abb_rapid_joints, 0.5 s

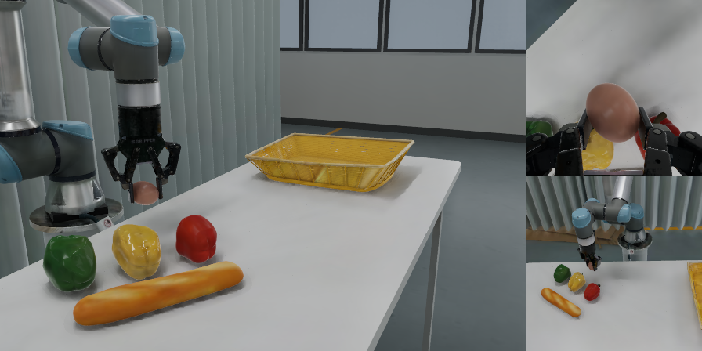R joints 111 -92 -114 -65 90 207, 480 45 105, 0 0 -100, 11 99 0, 49. Camera 1364 -224 393, -83 49 -27, 51 86 0
MoveAbsJ [111.4,-91.5,-114.1,-64.7,89.8,207.5], vmax, fine, tool0;
g_MoveTo 48.7;

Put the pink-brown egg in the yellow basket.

MoveAbsJ [120.3,-95.8,-108.1,-66.7,89.6,206.9], vmax, fine, tool0;
g_MoveTo 8.2;
